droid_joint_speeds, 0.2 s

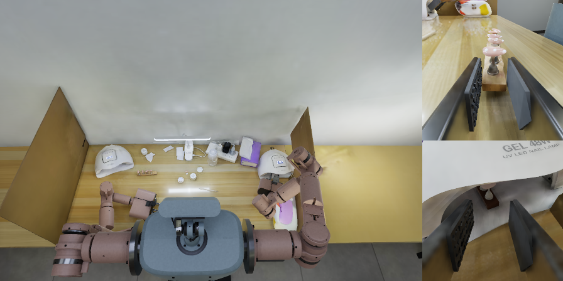R joints -21 76 -46 -107 10 102 146, 454 -435 50, 81 -30 -50, -35 -94 0, 32. L joints -94 -96 77 -83 -69 112 100, 274 156 26, -19 -96 -19, -98 20 0, 22. Camera -182 -35 1380, 55 -3 -83, -2 -100 2

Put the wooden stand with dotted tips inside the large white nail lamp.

[0.00, -0.03, 0.00, 0.25, 0.00, -0.28, -0.04, 0.61, 0.22, 0.09, -0.45, -0.33, -0.18, -0.05, -0.13, 0.81]
